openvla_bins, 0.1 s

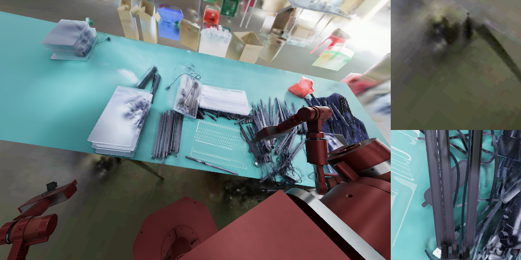R 385 56 774, -17 41 89, 97 -12 23, 74. L -631 273 642, -36 -7 93, 89 -33 32, 74. Base. Head -28 60. Camera 742, 13 -52 -84

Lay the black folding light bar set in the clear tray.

128 130 132 125 128 128 222 128 128 128 128 128 128 255 128 128 128 128 128
